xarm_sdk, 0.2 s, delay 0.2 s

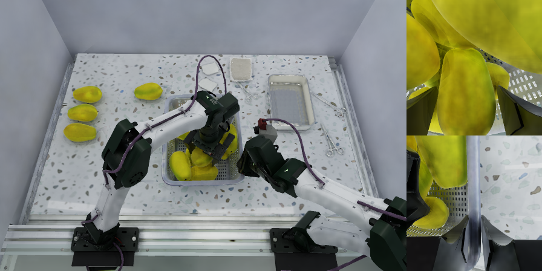R 221 -119 96, 65 26 -71, 2 -94 -33, 14. L 252 3 87, 5 -5 -100, -53 -85 1, 78. Camera -159 7 962, 49 0 -87, 1 -100 0
right.set_servo_cartesian([221.5, -119.0, 96.4, -155.0, -38.4, -15.0])
right.set_gripper_position(143)
left.set_servo_cartesian([251.9, 3.0, 87.5, 179.2, -3.6, -31.9])
left.set_gripper_position(769)

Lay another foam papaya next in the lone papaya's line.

right.set_servo_cartesian([221.7, -119.1, 96.4, -154.9, -38.3, -15.1])
right.set_gripper_position(0)
left.set_servo_cartesian([252.2, 3.6, 93.7, 178.8, -4.6, -31.9])
left.set_gripper_position(360)
